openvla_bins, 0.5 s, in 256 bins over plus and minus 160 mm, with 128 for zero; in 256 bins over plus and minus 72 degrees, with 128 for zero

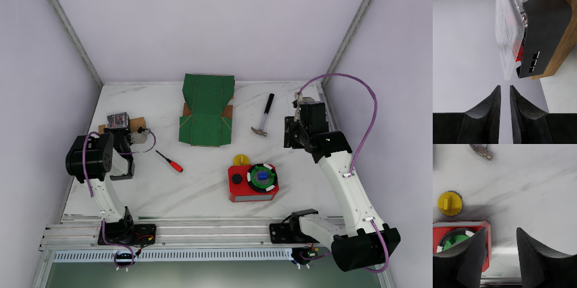R 260 -18 859, -1 -22 98, 100 -2 1, 40. L -451 -55 1041, -41 -67 62, 3 67 74, 12. Camera 960, 0 -51 -86

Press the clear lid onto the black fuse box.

128 128 128 128 128 128 122 128 128 128 128 127 128 37
